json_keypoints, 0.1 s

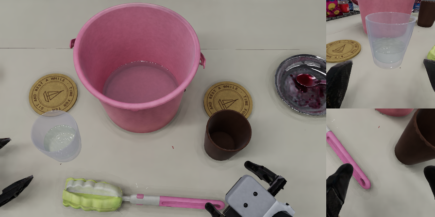R 226 -169 78, 62 48 -62, 73 -64 24, 83. L 267 211 56, 62 -78 -10, -78 -62 2, 83. Camera 82 -59 693, 42 2 -91, 4 -100 0
{"right": {"points": [151.3, -226.0, 152.2, 188.7, -135.6, 65.8, 263.5, -201.9, 90.0]}, "left": {"points": [192.4, 304.0, 68.0, 226.5, 178.4, 57.3, 307.2, 242.9, 55.4]}}

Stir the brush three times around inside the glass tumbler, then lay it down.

{"right": {"points": [159.8, -207.0, 154.7, 176.5, -117.5, 61.2, 262.6, -168.9, 83.9]}, "left": {"points": [194.0, 303.4, 66.9, 223.8, 176.5, 57.9, 306.8, 238.3, 57.0]}}
